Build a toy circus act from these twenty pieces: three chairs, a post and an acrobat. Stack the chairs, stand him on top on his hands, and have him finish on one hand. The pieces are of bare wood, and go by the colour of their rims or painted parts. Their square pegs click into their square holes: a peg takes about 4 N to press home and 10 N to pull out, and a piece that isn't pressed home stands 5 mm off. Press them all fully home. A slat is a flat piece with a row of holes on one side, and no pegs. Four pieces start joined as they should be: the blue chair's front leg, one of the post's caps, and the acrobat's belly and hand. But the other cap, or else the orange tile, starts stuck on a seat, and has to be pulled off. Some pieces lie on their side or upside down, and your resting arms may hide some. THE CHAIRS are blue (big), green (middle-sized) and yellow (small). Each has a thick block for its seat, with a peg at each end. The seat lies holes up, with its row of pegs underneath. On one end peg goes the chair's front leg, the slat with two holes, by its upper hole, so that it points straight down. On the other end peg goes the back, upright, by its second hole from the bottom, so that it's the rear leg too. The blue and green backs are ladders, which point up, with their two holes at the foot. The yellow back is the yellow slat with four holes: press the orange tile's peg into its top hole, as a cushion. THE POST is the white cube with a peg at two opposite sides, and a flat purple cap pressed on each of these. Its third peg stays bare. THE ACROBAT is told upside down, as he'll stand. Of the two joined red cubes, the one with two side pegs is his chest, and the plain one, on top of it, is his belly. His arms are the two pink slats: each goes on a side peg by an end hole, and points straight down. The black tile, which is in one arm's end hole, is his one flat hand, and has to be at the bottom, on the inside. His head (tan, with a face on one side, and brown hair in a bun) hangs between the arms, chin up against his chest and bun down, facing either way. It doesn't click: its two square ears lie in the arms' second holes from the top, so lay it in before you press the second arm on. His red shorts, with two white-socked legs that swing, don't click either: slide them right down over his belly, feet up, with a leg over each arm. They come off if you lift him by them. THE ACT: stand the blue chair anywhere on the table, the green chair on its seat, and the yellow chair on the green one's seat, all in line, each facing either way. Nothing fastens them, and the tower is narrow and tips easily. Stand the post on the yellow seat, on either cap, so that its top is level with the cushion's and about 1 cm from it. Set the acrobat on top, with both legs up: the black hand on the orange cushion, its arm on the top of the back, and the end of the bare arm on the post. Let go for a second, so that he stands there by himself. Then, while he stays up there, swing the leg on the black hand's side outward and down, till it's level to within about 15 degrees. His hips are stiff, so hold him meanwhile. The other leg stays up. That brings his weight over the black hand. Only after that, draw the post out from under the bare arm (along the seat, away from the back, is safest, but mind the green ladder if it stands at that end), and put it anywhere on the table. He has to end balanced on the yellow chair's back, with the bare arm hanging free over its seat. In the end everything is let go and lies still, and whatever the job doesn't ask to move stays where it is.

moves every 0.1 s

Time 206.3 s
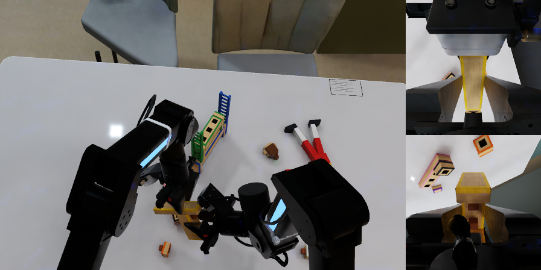C559 R492724324415548522457462418031 L490717328514588454458463417031

R503512489494500497490 L501506496
R504512489494500497490 L501506496
R504512489494500496490 L501506496
R504512490495499496490 L501506496
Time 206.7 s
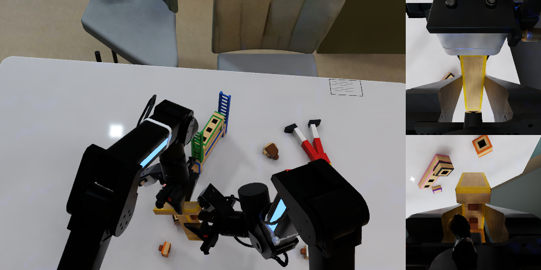C559 R492724324415548522457461418031 L490717328514587453458462418031

R504512490495500497490 L501505497
R503510492496500497490 L501503498
R502508494497500497490
R502507496497500498490
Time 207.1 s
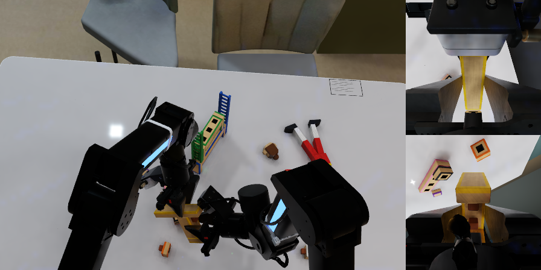C559 R492725323415549521457460419031 L490718327515586451458461418031

R502506496498500498490
R502505496
R502505497
R501504498
R501504498
R501503497
R501503497
R501502499
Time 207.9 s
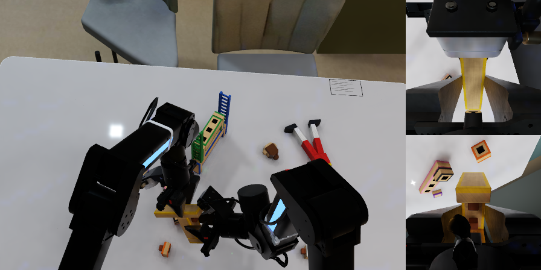C559 R492726323416550521457460419031 L490719327514587452458461418031

R501502499
R501502499
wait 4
L500499500500500500516
L500499500500500500516
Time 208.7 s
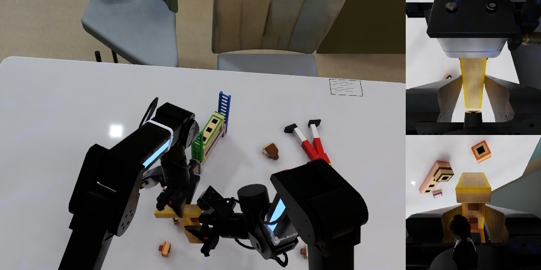C559 R492726323416550521457460419031 L490719327514587452458461418033

L500500500500500500512
R499496503
R498495504
R499495503
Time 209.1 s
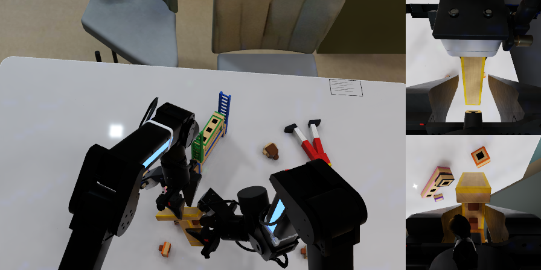C559 R493727322417552520456460420031 L490718327515586452458461418045

R499496502
R499497501
hold
hold
